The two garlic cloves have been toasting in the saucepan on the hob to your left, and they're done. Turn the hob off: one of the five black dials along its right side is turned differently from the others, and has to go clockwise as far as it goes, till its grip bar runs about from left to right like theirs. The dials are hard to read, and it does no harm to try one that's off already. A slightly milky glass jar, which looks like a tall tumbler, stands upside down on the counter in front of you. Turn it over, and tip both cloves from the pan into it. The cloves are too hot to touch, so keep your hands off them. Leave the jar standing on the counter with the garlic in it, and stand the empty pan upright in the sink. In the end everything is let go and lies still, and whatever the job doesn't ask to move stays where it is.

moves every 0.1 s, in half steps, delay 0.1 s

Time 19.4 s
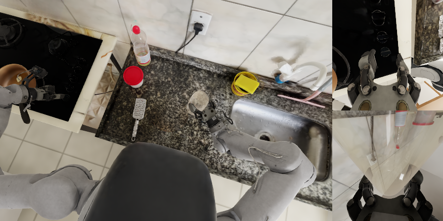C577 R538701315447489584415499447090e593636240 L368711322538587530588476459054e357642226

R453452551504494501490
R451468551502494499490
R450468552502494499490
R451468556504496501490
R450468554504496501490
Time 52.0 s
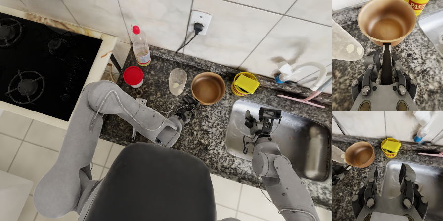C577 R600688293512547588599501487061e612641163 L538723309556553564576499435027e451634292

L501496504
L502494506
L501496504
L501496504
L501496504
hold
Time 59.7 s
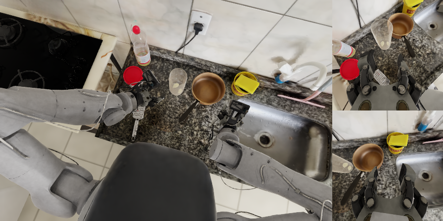C577 R576694298536550579591501458061e608619212 L495686317567558547557500418059e412583268

R443516512497506499500e450494586 L461484517
R444514514499506498500 L459486522498494501500
R441520513497514499500 L448486527498492501500
R422526519498512501500e392480600 L436482535501490502500
R445516513e411464564 L459488522e466504479
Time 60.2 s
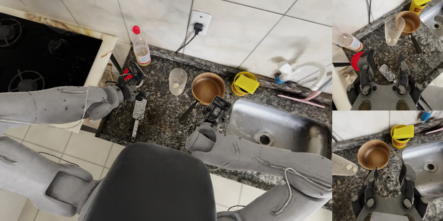C577 R561699301546552572584501445061e594621235 L481683322564560549561499421059e403582262

R453512517500502494500 L461486523500494500500e462508481
R451528516499510496500 L448486527499492498500
R433536522500510500500e393500558 L438482535500490500500
R454522515e416484533 L461490521501494502500
R461522515499502498500 L461488523503494501500
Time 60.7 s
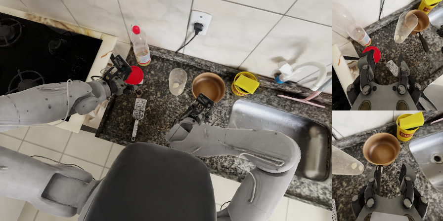C577 R548706305552552568579501438061e571618250 L469681328560561552566499425059e395582256

R457536518499506498500 L447488525500492500500
R447544519499506498500e408516528 L441484532500490500500e469508476
R459532511e415496517 L459488522500494500500e474508483
R482506510 L468488517500496500500
R499500504 L468492517500496500500
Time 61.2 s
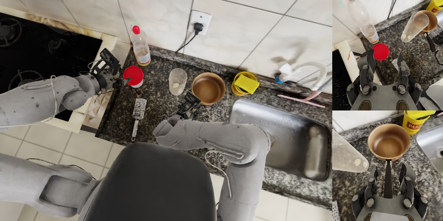C577 R538713308555552565576500435061e554619255 L458678334556561555570500429059e391582252

Re467474494 L470492518500496500500
Re458468493 L476492512
R501492504 L482492510500496500500
R503496501 L484494509
L487496506e487506494
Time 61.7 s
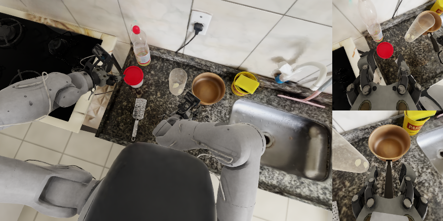C577 R539713308555552565576500435061e548616254 L451677337554562557573499431059e390582250

Re473482494 L489496506e488508495
Re471482495 L490496507500498500500
R501496502 L490496507
L489496506
L495496504
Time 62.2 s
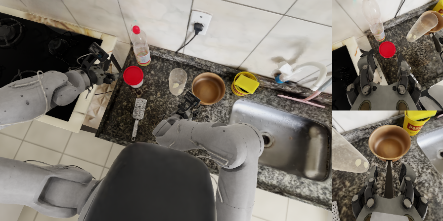C577 R538713308555552565577500436061e546614254 L449677338553562557573500432059e389583249

L498498501
hold
hold
hold
hold
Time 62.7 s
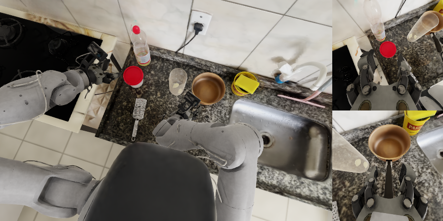C577 R539713308555552565576500435061e545615254 L448676338553562558574500432059e389583249

R503520501
R506536504501502502500
R505536503
R503530503
R501528502
R498524501
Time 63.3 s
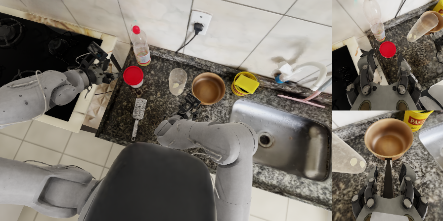C577 R540720309556552565576501435061e544619255 L448676338553562557573500432059e388583249

R498514501
R499510503
R499510503
R499512503
R499512503
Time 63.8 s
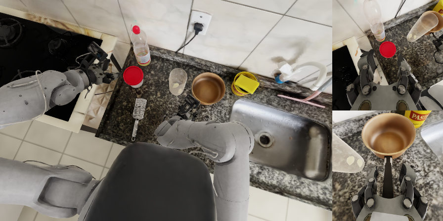C577 R540724309556552565576500435061e544622256 L448676338553562557573500432059e388583249

R501512502
R498512501
R498508501
hold
hold
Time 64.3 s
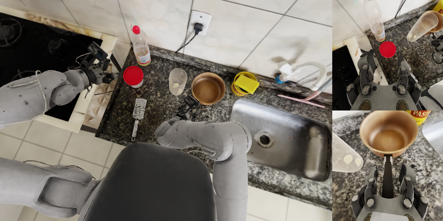C577 R540726309556552565576500435061e543624257 L448676338553562557573500432059e388583249

hold
R501498502502500499460
R501498502502500499460
R500500500500500500460
R500500500500500500472
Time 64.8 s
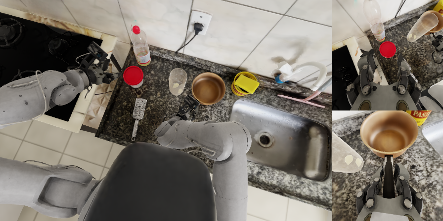C577 R540726309556552565576501435028e543624257 L448676338553562557573500432059e388583249

R500500500500500500474
R500500500500500500474
R500500500500500500474
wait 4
R506452498
R511406496
R514374506
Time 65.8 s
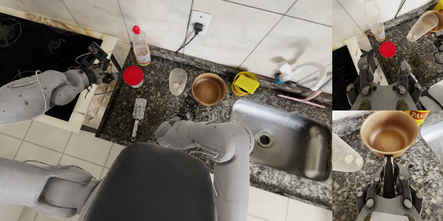C577 R540721308555553564576500435027e545620255 L448676338553562557573500432059e388583249

R516372503
R521380500
R526388496504502499490e516408438
R546412485502510499490e508422441
R560430478504516499490
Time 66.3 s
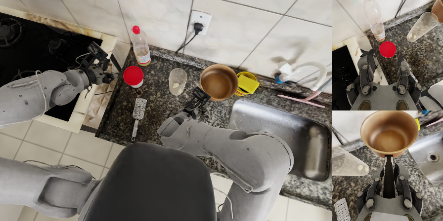C577 R546694306557553563575500433027e551598244 L448676338553562557573500432059e388583249

R571460473503520497490
R571480473501520497490
R569490472502520499490e499478477
R569492472502520499490e493478479
R569492472501520497490
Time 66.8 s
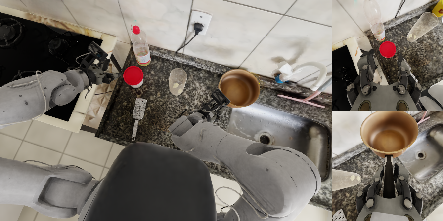C577 R562688299567553553562500421027e555590236 L448676338553562557573500432059e388583249

R568498470501520497490
R548498480501514497490
R548498480502514499490
R559500475502516499490e505492490
R572500468501520497490e507492489
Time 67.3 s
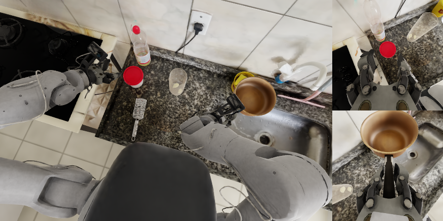C577 R576689292574553542550500413027e557588234 L448676338553562557573500432059e388583249

R548496480501514497490
R547502483502512499490
R558508477502514499490
R570514471500518500490
R546510481500512500490
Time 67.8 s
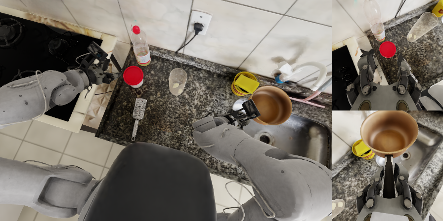C577 R591691286579552532537500407027e561588233 L448676338553562557573500432059e388583249

R546510485502510499490
R556516484502510499490
R570520475499514498490
R547512483499510498490
R546514485502510499490
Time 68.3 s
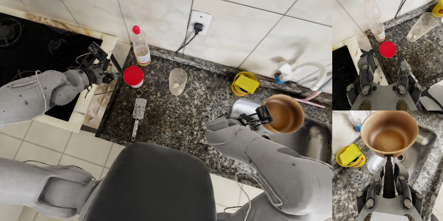C577 R604695280582552524528499404027e567591233 L448676338553562557573500432059e388583249

R556520484502512499490
R568524476500514500490
R546514485502508499490
R548514485502510499490
R560518483501512497490
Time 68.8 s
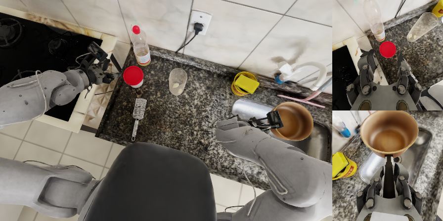C577 R616700276584552517520500402027e573595234 L448676338553562557573500432059e388583249

R570522477499514498490
R546514485500508500490
R548514485502510499490
R557518482502512499490
R570522475499514498490
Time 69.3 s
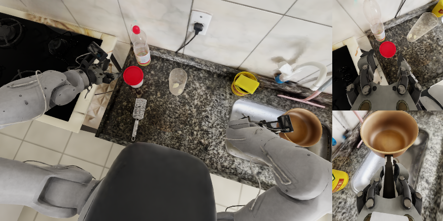C577 R630705272585552509510500401027e579599234 L448676338553562557573500432059e388583249

R548514485499508498490
R548516485499508498490
R557522482502512499490
R568524476501514497490
R546514485499508498490
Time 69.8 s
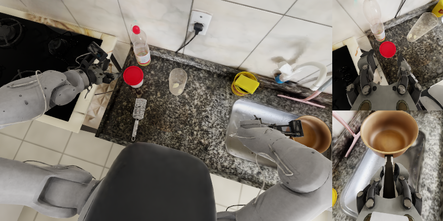C577 R644711267585552501501500400027e585605235 L448676338553562557573500432059e388583249

R542522486500508500490
R549534484500510500490
R552538479499510498490
R537548486499506498490
R527562491501504497490
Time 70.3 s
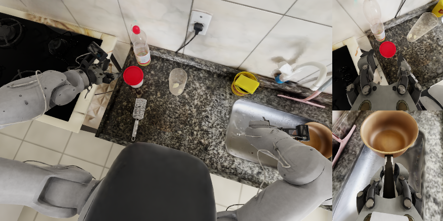C577 R655719263585552494493500400027e590614236 L448676338553562557573500432059e388583249

R519564494
R510564497
R504568501500502500490
R502568499
R502548499
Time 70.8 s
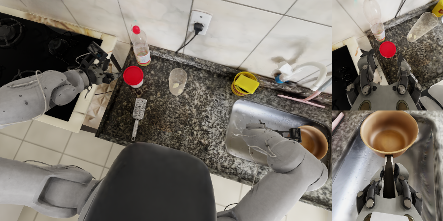C577 R658736262585552492491500400027e592629240 L448676338553562557573500432059e388583249

R503538501
R501536504
R501534502
R501528502
R501520504
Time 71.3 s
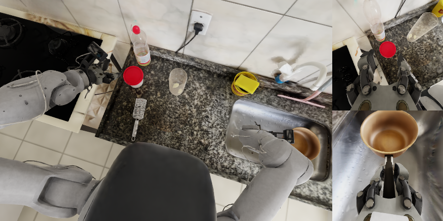C577 R658746261585552492491500400027e591639241 L448676338553562557573500432059e388583249

R499516504
R499512504
R501510504
R501508504
R501508504
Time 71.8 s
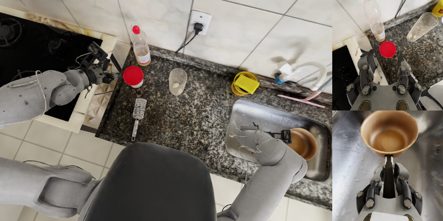C577 R658751261585552492491500400027e591643242 L448676338553562557573500432059e388583249

R499510504
R499506504
R499500504
R502496506
R502496506
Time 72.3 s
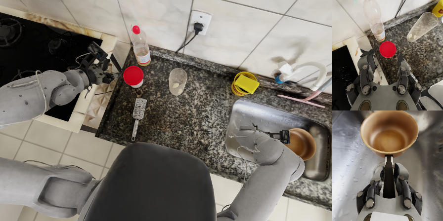C577 R658753261585552492491500400027e591645242 L448676338553562557573500432059e388583249

R502496506
R501498504
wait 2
R501502502
R501508502
R500512500
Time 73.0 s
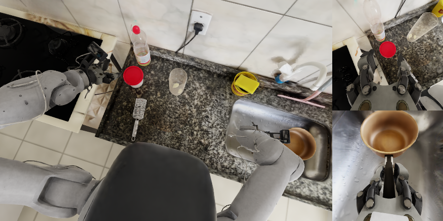C577 R658753262585552492491500400027e590646242 L448676338553562557573500432059e388583249

R499510498
R499508498
R500510500
R500514500
R500510500
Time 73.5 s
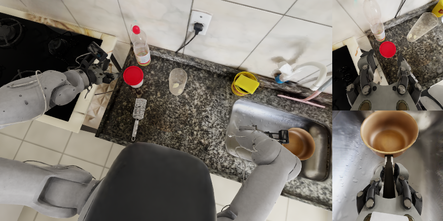C577 R658755262585552492491500400027e590648242 L448676338553562557573500432059e388583249

R499510498
R500512500
R500514500
R497510499
R495512497
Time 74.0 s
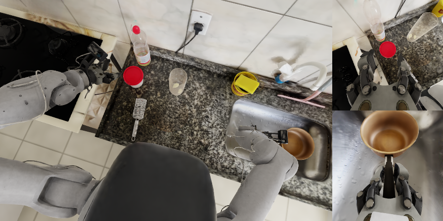C577 R659757262586551492491501400027e589650242 L448676338553562557573500432059e388583249

R495516497
R497518497
R496514495
R500500500500500500490
hold
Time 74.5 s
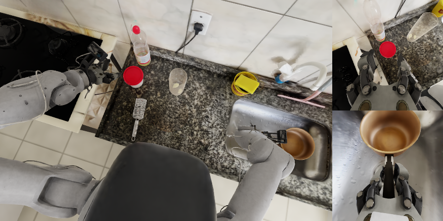C577 R659758262586551493491501400027e588652243 L448676338553562557573500432059e388583249

hold
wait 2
R499502498500500500534
R499502498500500500534
R499502498500500500528
R499502498500500500509
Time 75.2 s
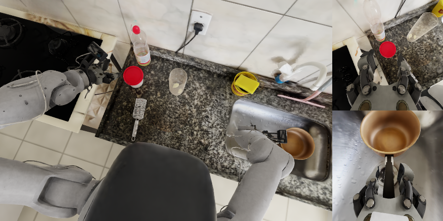C577 R659758263586551493491501400055e588651243 L448676338553562557573500432059e388583249

hold
hold
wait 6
R500456500
R500410500
R505382509
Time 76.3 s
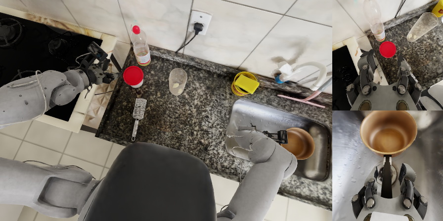C577 R658753262586551492491500400060e588646243 L448676338553562557573500432059e388583249

R504382507
R504384505
R503384503
R501382504
R501382504e499404452
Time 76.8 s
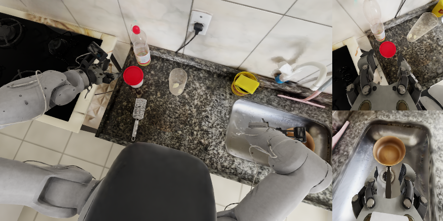C577 R658725262586551492491501400060e590621239 L448676338553562557573500432059e388583249

R502428506e502444466
R501476504
hold
hold
hold
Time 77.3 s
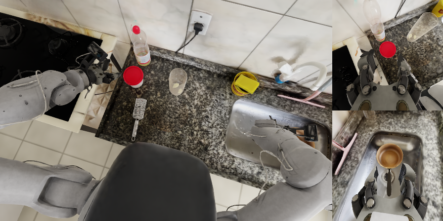C577 R658713263586551493491502400060e589610234 L448676338553562557573500432059e388583249

hold
hold
hold
hold
hold
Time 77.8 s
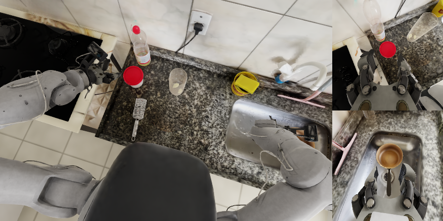C577 R658713262586551493491501400060e589610234 L448676338553562557573500432059e388583249

hold
hold
hold
hold
hold
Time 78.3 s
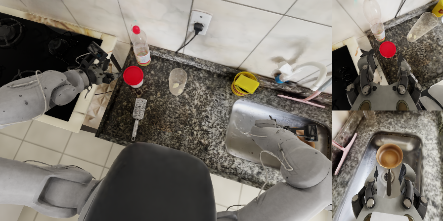C577 R658713263586551493491501400060e589610234 L448676338553562557573500432059e388583249

done
